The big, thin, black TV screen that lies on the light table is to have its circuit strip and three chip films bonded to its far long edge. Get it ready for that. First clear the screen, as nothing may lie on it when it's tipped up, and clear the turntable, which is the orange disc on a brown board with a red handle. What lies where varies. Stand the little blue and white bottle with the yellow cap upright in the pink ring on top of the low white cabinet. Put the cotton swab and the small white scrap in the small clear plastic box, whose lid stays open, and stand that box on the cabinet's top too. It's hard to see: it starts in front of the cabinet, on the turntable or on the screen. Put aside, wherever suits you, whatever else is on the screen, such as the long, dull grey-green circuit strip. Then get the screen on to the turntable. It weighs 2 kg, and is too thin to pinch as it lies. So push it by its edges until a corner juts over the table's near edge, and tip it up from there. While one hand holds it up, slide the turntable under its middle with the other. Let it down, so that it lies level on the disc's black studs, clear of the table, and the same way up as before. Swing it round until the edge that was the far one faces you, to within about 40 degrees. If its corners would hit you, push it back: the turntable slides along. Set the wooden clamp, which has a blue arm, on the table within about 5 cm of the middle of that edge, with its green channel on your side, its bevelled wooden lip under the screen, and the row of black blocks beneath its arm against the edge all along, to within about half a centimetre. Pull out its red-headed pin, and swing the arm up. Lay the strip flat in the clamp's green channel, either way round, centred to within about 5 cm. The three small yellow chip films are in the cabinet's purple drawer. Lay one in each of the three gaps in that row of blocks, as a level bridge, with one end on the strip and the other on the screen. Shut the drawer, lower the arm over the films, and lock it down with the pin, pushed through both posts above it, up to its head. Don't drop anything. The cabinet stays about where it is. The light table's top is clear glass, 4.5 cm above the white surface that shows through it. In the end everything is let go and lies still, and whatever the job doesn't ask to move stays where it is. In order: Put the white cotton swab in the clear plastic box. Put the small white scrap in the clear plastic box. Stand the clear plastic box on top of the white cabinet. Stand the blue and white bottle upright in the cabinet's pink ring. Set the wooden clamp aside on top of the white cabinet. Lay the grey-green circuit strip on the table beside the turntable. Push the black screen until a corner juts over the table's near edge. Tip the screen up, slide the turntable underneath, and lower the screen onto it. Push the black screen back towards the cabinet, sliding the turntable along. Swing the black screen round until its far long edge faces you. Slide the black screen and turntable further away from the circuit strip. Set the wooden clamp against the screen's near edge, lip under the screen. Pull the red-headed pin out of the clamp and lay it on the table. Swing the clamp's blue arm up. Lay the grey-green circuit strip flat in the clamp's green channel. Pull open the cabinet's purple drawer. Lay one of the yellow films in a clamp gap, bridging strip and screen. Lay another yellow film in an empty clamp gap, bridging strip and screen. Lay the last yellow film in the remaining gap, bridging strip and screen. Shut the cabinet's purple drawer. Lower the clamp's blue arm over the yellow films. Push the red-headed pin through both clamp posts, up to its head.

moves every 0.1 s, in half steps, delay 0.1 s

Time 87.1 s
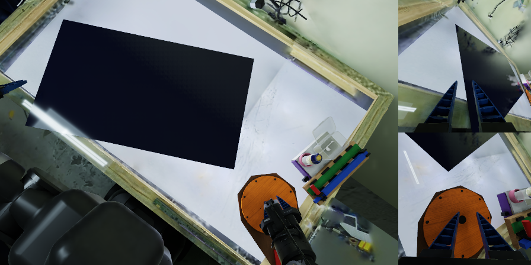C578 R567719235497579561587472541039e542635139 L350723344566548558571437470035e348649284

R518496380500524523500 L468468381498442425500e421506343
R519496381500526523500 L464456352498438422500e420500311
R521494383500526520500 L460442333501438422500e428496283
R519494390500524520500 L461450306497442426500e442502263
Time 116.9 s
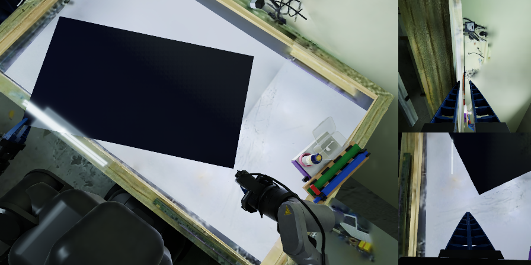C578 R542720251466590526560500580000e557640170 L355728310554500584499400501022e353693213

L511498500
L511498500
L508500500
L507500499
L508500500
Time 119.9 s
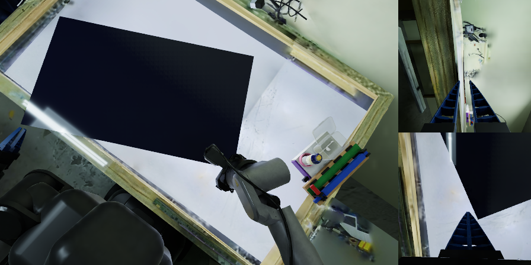C578 R525720265484598511557500582000e554637196 L350726302552502586505400499022e353690209

R428496564487490476500 L501476513502532547500
R447498548490492482500 L503472523505536552500
R461500534493494487500 L502472524506536554500
R483500517496498493500 L503476525507536555500
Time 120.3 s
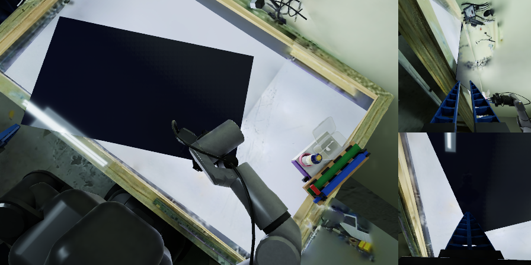C578 R512720276498600501553500585000e542634219 L349722304565520573537407493022e345679215

R494500506e484488510 L503480525507534555500
Re493488501 L502488527507536555500
L502494527507538552500
L503498528507538552500
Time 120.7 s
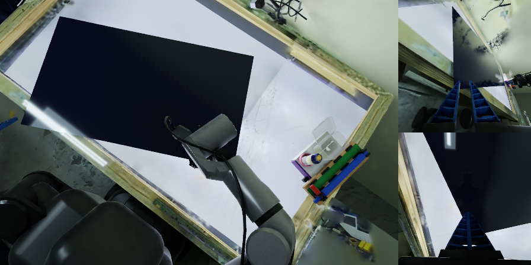C578 R510720277500600500553500585000e539633222 L349719310569544557566429475022e339668223

L502500527507540552500e483434551
L503500525507544549540e486432557
L502502524503544548540
L500500525504544547534
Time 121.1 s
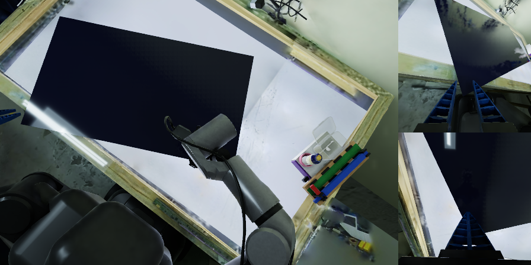C578 R510720278500600500552500585000e539633222 L349719315563566540576458450046e336656234

L502500527506546545515
L502502527504548544506
L502500527503550542500
L502500527503550542500
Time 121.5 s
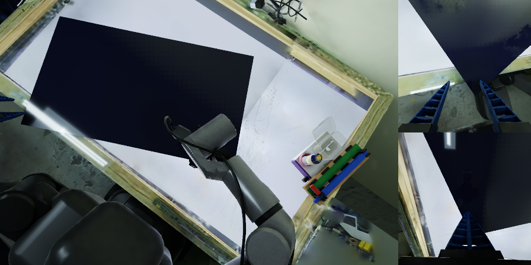C578 R510720278500600500552500585000e538633222 L349720321549584524564484425070e336647246

L502500527503552540500e516456558
L502500527502554538500e519458561
L500502525499552538500
L502502521499554535500
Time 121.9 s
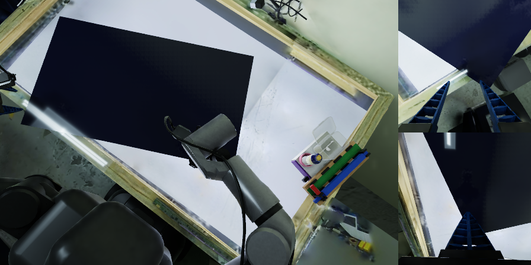C578 R510720278500600500552500585000e538633222 L348720326529595510534500406070e339639257

L503504517497556534500
L501508510496554530500
L501512504496550527500
L500510500497538520500
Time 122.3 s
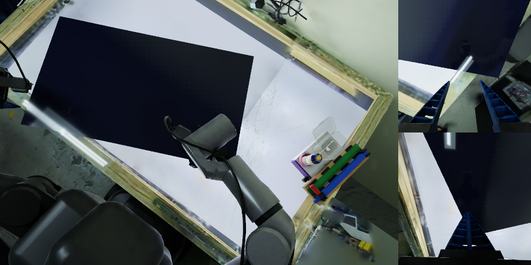C578 R510720278500600500552500585000e538633222 L348721329508600501495502400070e342636266

L504508499499528513500
L501504499500514508500e507486504
Le507486504
hold
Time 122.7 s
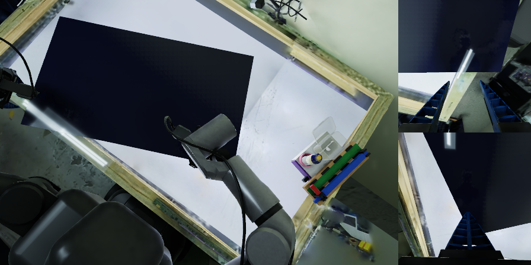C578 R510720278500600500552500585000e538633222 L348722330500600500479500402070e343635267

hold
hold
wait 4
L500512500
L500524500
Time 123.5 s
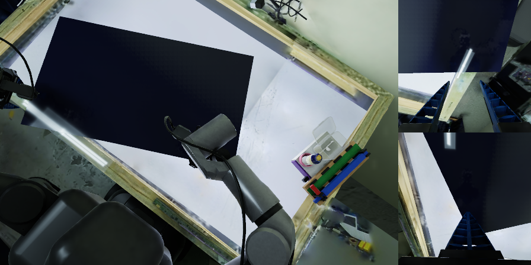C578 R510720278500600500552500585000e538633222 L348723330500600500479500402070e344634268

L500532497
L500532497
L500530494
L500522494
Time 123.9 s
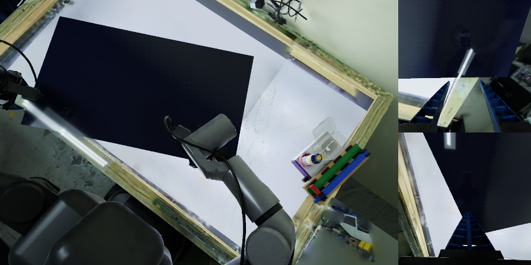C578 R510720278500600500552500585000e538633222 L349728330500600501478501402070e344635269

L510510499
L521504504
L516502504
L517500506
